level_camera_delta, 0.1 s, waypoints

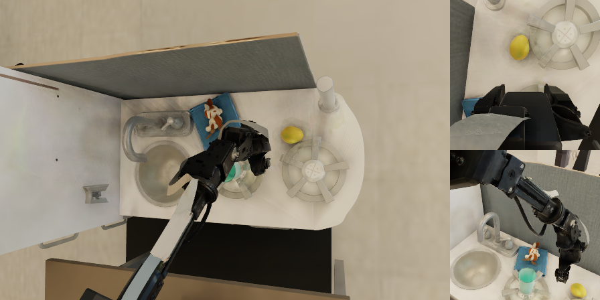R -138 623 21, 11 99 7, 24 4 -97, 55. Camera 732, -31 95 2, 95 31 0

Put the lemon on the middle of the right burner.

R526518515497526507501
